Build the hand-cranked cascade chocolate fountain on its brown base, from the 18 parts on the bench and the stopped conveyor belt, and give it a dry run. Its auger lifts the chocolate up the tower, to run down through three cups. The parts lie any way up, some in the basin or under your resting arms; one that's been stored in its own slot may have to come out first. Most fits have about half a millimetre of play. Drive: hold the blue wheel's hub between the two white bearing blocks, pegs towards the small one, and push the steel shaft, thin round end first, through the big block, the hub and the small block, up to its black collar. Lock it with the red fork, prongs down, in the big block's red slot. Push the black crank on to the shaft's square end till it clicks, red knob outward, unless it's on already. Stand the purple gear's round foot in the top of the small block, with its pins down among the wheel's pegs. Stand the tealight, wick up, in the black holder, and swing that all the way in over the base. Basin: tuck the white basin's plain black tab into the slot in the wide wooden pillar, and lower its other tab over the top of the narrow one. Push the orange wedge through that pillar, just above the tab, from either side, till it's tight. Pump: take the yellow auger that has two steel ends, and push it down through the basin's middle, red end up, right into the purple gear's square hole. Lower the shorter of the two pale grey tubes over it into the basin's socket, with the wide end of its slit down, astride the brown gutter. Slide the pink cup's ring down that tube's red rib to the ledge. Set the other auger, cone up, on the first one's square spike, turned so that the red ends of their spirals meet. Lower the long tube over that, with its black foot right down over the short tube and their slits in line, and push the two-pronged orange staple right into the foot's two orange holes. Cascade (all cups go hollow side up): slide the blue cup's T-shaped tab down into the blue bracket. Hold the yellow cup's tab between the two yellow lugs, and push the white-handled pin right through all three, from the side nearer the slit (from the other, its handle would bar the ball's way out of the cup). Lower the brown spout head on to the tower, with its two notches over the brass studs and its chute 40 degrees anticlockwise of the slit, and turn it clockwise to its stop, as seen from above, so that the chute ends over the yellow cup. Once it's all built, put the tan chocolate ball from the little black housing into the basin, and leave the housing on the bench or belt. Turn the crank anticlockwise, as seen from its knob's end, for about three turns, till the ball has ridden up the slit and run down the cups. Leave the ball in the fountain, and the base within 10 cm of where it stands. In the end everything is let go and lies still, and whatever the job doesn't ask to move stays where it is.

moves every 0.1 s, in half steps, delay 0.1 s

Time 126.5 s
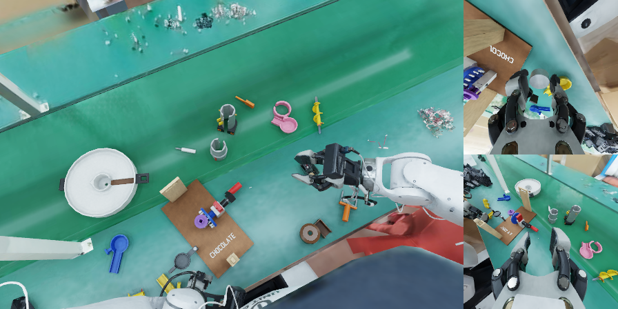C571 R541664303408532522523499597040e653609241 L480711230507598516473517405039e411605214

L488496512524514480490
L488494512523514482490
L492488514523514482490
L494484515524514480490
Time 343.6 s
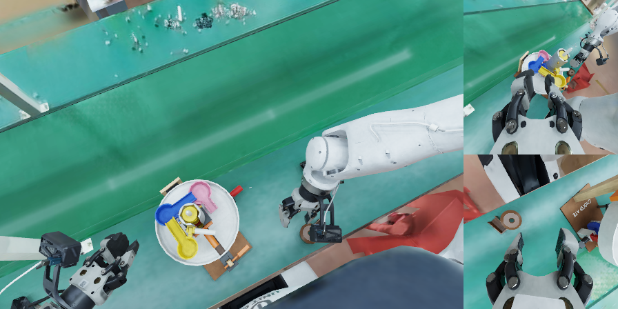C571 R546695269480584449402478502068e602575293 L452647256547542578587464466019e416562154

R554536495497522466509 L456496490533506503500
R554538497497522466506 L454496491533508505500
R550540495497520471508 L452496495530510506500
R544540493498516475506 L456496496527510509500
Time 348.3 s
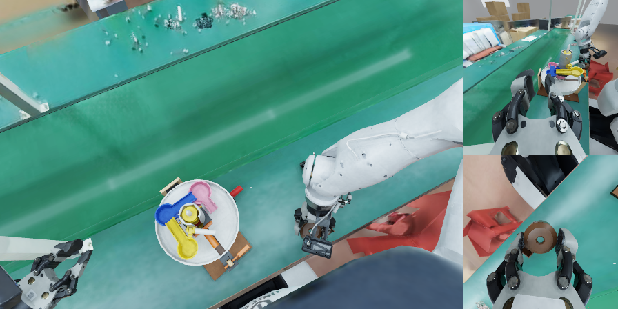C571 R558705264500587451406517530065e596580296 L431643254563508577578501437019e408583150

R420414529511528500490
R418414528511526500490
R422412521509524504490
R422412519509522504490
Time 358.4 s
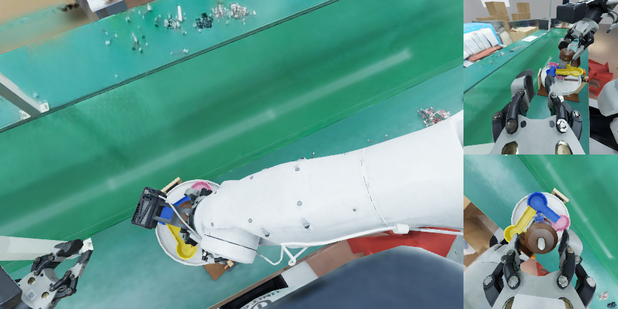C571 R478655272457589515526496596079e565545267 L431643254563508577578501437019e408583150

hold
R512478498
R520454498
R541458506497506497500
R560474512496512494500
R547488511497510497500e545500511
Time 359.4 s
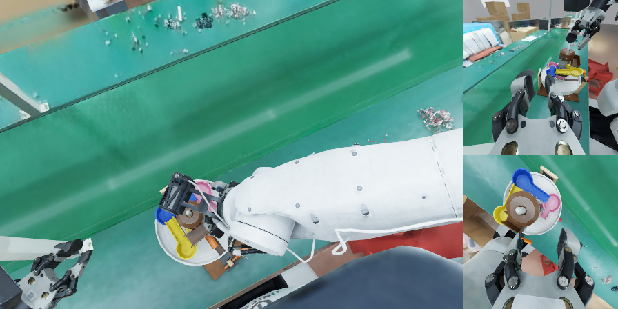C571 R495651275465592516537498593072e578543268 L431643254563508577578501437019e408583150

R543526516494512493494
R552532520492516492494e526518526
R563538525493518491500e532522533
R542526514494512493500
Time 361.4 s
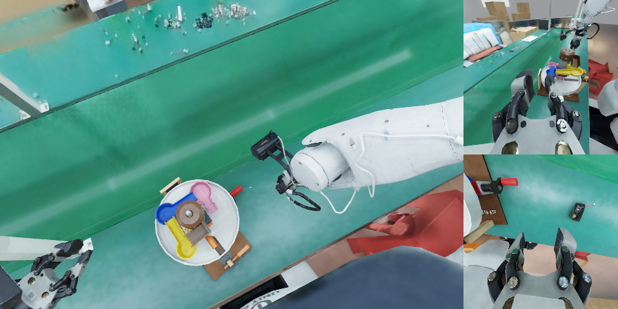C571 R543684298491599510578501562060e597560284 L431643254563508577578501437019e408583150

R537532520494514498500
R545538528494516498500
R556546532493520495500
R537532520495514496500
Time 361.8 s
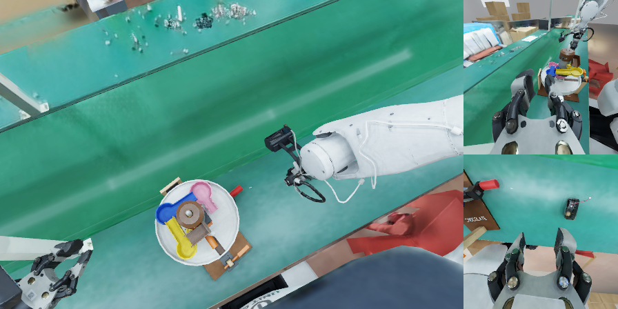C571 R551691303494600507585501553060e601565287 L431643254563508577578501437019e408583150

R539532521497512497500
R546540526495516496500
R557548531495520496500
R540532519497514497500e522530509
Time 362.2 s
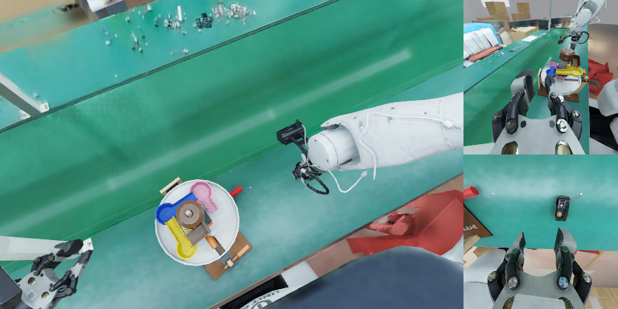C571 R558697307497600505589501546060e603569289 L431643254563508577578501437019e408583150

R538534518497512497500e519532510
R533538520494512498500
R537538520495514496500
R532532516497512497500
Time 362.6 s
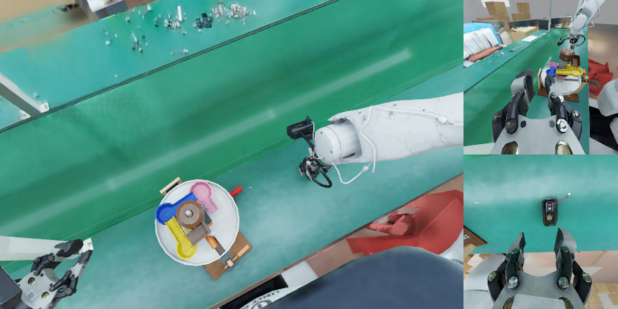C571 R565704311499600503593500537060e605574291 L431643254563508577578501437019e408583150

R526524511498508499500
R517524505
R510522502
R506520501499502497500
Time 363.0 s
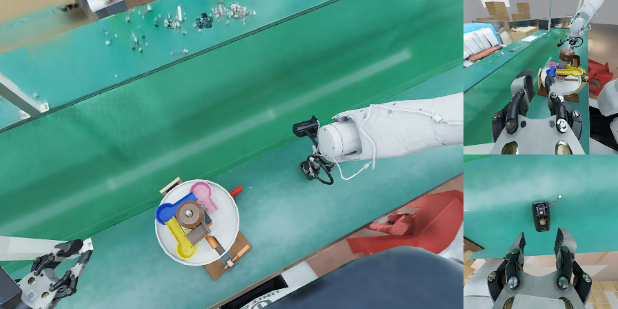C571 R569708313500600502594499533060e606578293 L431643254563508577578501437019e408583150

R506518502
R504516502e505518504
R504516502e507518505
R504516500
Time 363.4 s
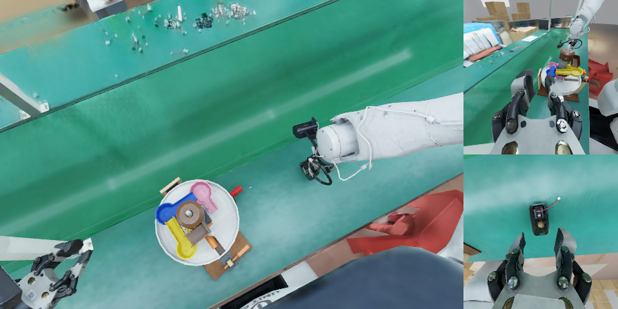C571 R570711314501600502595498532060e606580294 L431643254563508577578501437019e408583150

R504512500
R502506501
hold
hold
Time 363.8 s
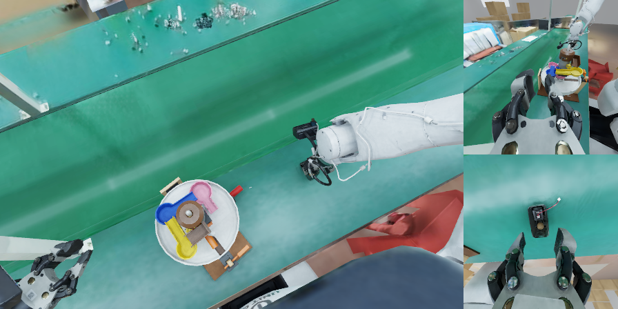C571 R570713314501600502595498532060e606582294 L431643254563508577578501437019e408583150

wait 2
R500506500500494500500
R499508497498488499500
R499518497498486499500
R499526497500486500500
R501520498500492500500
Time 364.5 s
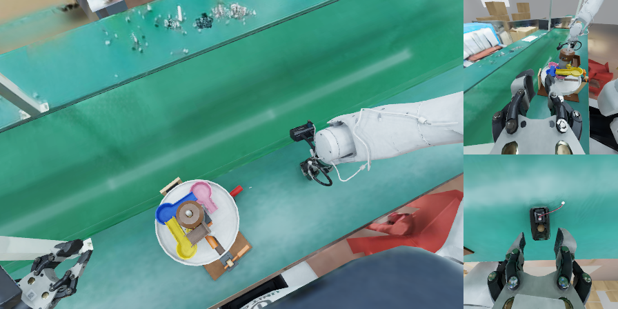C571 R570716314500600502592499540060e604583295 L431643254563508577578501437019e408583150

R501516498
R499516502
R501516498
R501516498
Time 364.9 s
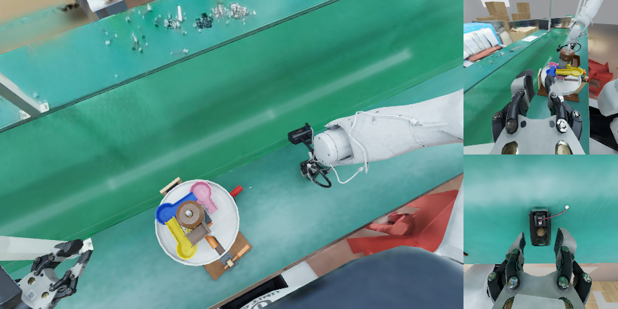C571 R570719314500600502591499542060e602586297 L431643254563508577578501437019e408583150

R500516500
R500516500
R500510500
R500504500500500500460
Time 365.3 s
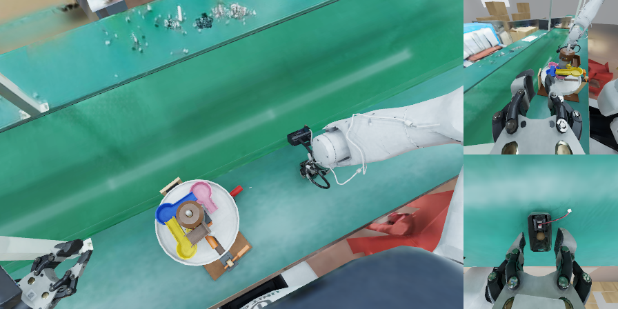C571 R570722314500600502591499542060e602588298 L431643254563508577578501437019e408583150

R498500499500500500460
R498500499500500500460
R500500500500500500464
R500500500500500500464
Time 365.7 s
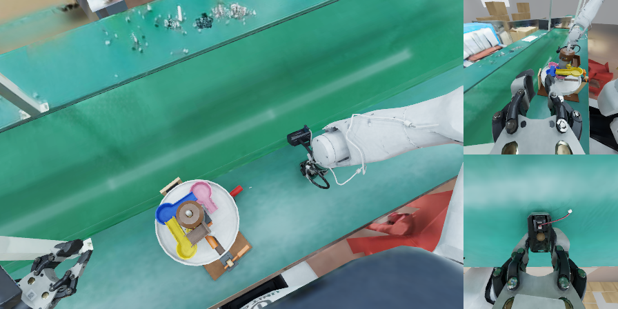C571 R570722314500600502591499542037e602588298 L431643254563508577578501437019e408583150

R500500500500500500464
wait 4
R500478500
R500454500
R482434492497512501490
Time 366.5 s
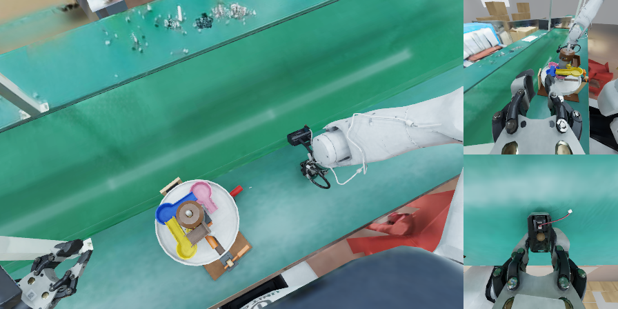C571 R570720313500600501591499542037e602586297 L431643254563508577578501437019e408583150

R466426483495524502490
R447438475493530506490
R441454475492532508490e528502490
R441464471491534507490e528514495
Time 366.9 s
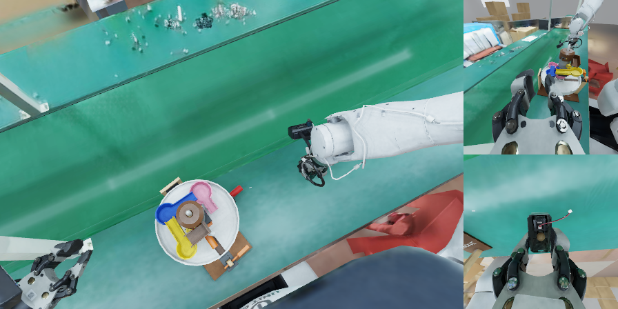C571 R563707309499600497597501525037e606580294 L431643254563508577578501437019e408583150

R441466471491536507490
R442468469491534507490
R442470469491534507490
R442470469491534505490
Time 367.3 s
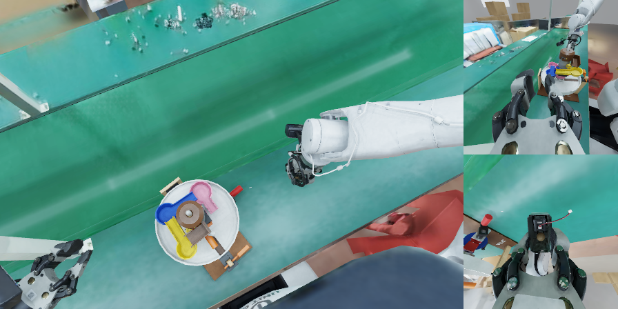C571 R550700303493599491600507495037e609582293 L431643254563508577578501437019e408583150

R444468468490534504490e486490503
R444468468489534506490e480480502
R446468475491532505490
R446468473491532505490
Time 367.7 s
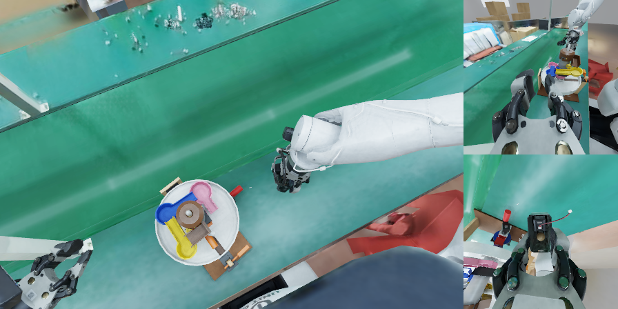C571 R539694296487598486594508468037e607581293 L431643254563508577578501437019e408583150

R444466472491534505490
R445466470492534503490e472472499
R443466469494532504490e468470497
R445466470494532504490
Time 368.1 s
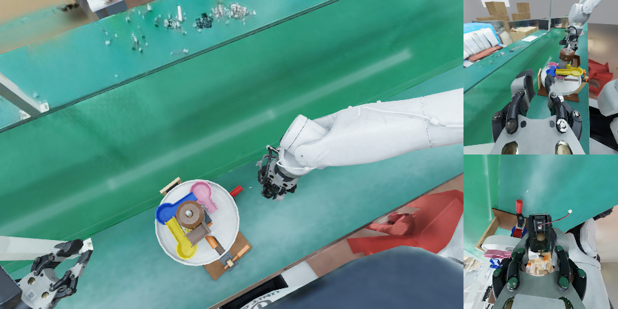C571 R529688291480597484584508447037e603578294 L431643254563508577578501437019e408583150

R447468471491534505490
R447468471491534505490
R445466470491532505490
R445466470491532505490
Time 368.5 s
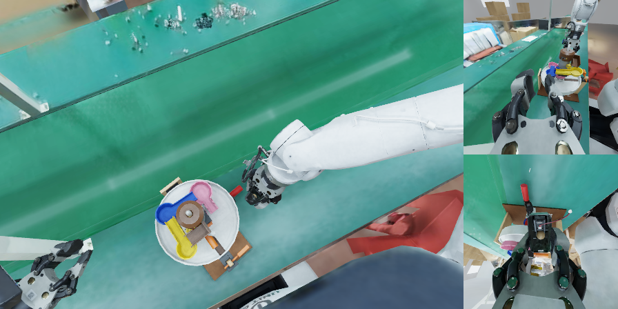C571 R516681284472595484564506424037e599577294 L431643254563508577578501437019e408583150

R445466470491532505490e513544516
R446468468491532505490e552642537
R446470464488532508490
R463480469488522508490
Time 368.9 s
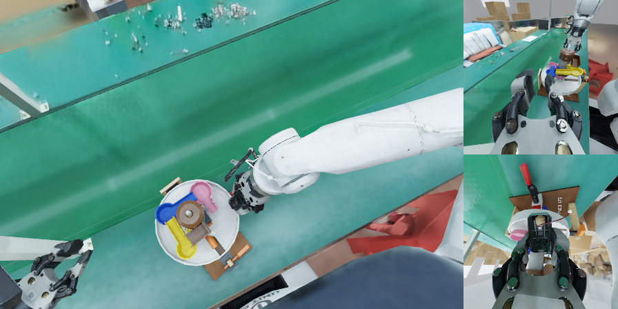C571 R506675281468594488547505412037e601587297 L431643254563508577578501437019e408583150

R469486471489516506490e501584507
R472488479492518503490e491568507
R472490479494516504490
R477492482495512502490
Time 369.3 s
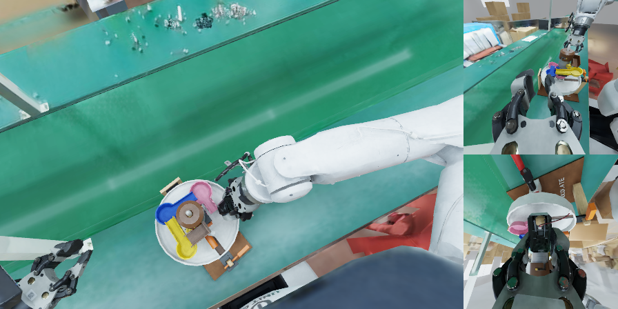C571 R499672276462592488532501405037e602606299 L431643254563508577578501437019e408583150

R488496488497504501490e493536501
R492504492497502501490
R493512495
R494514498499504502490e500536496
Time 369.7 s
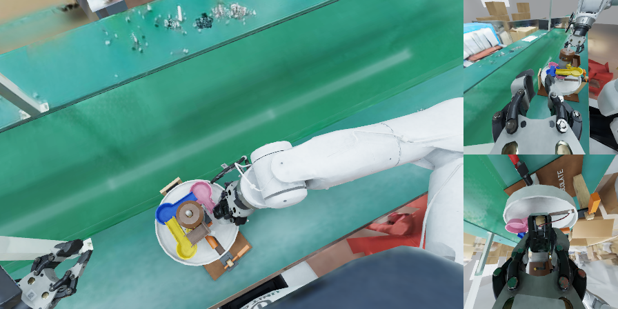C571 R498672274462592488529499404037e600611300 L431643254563508577578501437019e408583150

R496514498e501544494
R496514494
R495512496497502501490
R496506498
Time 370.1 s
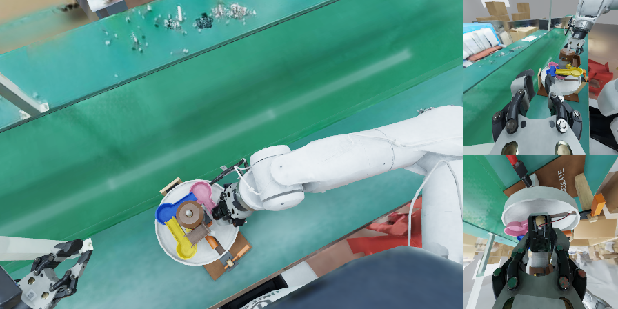C571 R497675274461591488527499404037e600616299 L431643254563508577578501437019e408583150

Re499518497
Re499516497
hold
hold
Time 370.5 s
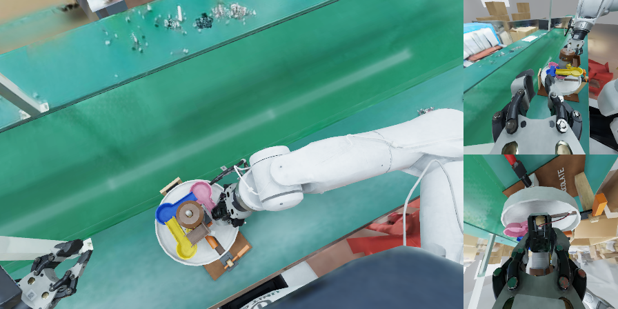C571 R496676274461591488526499404037e601619298 L431643254563508577578501437019e408583150

hold
R499506502498500506490
R497514501495502513490
R504512502494502519490
R505506498492500523490e556536470
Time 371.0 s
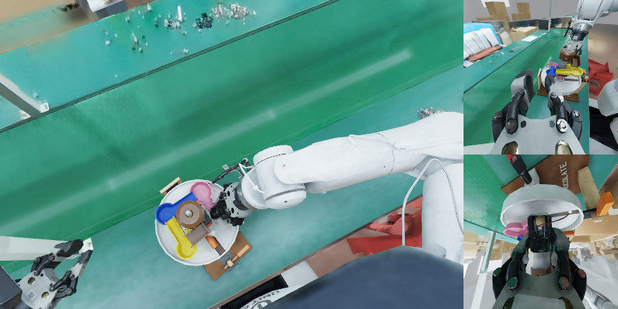C571 R495677274454588486526499404037e604620297 L431643254563508577578501437019e408583150

R507502499492502525490e558536466
R505500498492502525490
R507500499492500523490
R504500500494500525490
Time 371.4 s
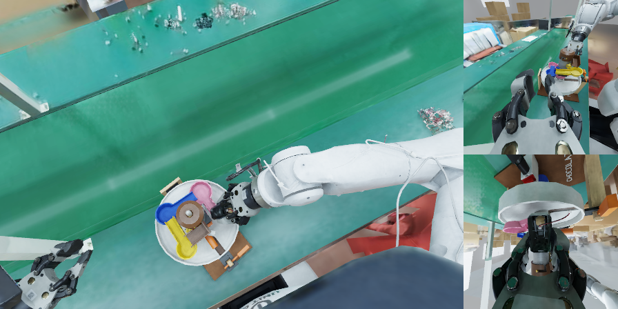C571 R496676274437576481527499404037e615625290 L431643254563508577578501437019e408583150

R506502501494502525490
R509504499492502523490
R509504499492500523490
R508506501492500523490
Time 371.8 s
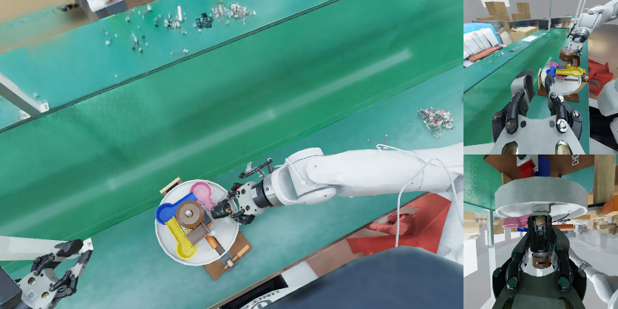C571 R496675274424561478527500404037e623626285 L431643254563508577578501437019e408583150

R508508501492502523490
R508510501492502523490e524514473
R509510499492502525490e519514476
R507506503492502525490
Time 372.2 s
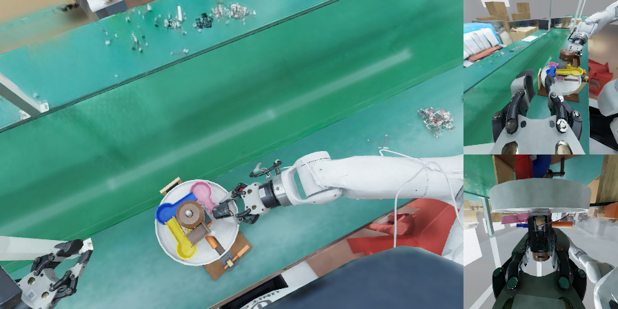C571 R496675274413544476527500404037e628628281 L431643254563508577578501437019e408583150

R510508502492500523490
R510508502492500523490
R510510502491502522490
R510510502492502523490
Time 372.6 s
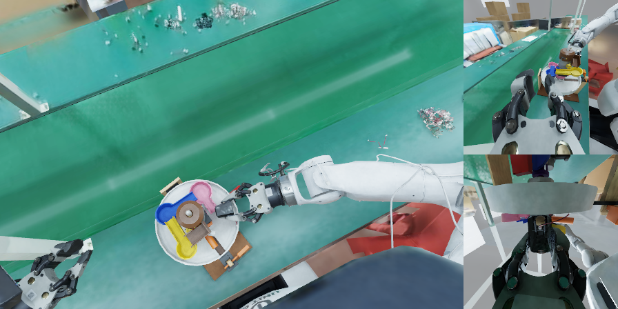C571 R497675275408528474527501404037e629630279 L431643254563508577578501437019e408583150

R509508499492500523490
R507508499492500523490
R506508501492500525490
R509508499492500525490
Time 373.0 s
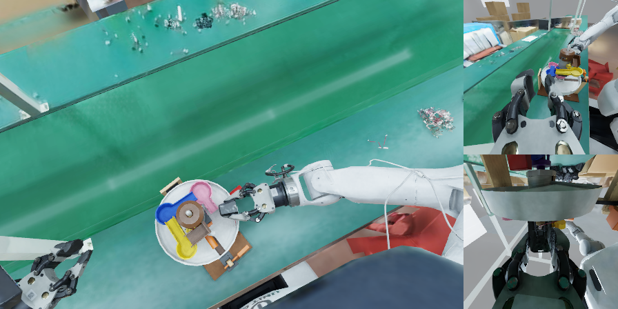C571 R499675275404507474527501404037e628634277 L431643254563508577578501437019e408583150

R509510499492500523490
R509510499492500523490
R506508501493500521490
R506508501494500519490
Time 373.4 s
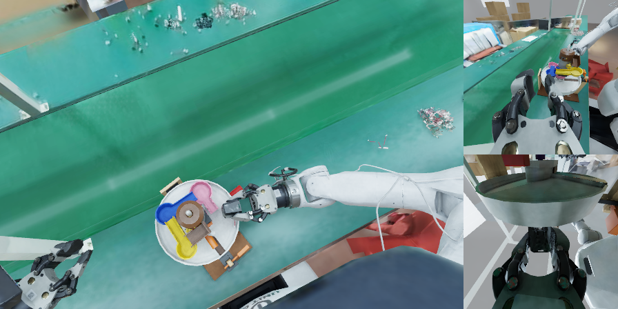C571 R500675275404489474526501404037e625639277 L431643254563508577578501437019e408583150

R504506500496500509490
R501508498
Re503506493
Re503506493
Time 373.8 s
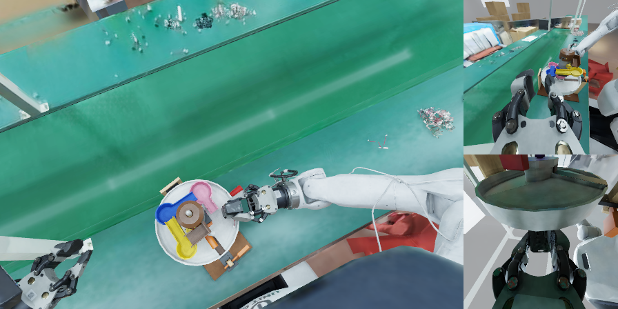C571 R501676275405484474526501404037e623641276 L431643254563508577578501437019e408583150

hold
hold
hold
hold
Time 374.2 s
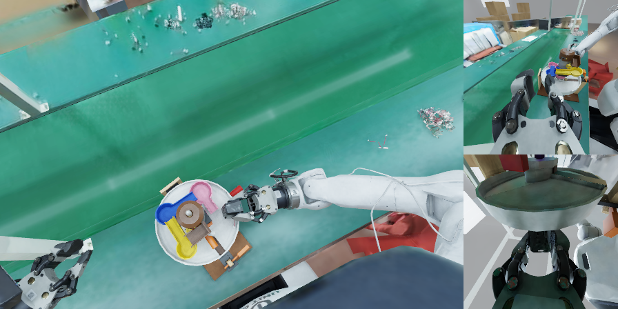C571 R501676275405484474526500403037e624642276 L431643254563508577578501437019e408583150

hold
hold
hold
hold
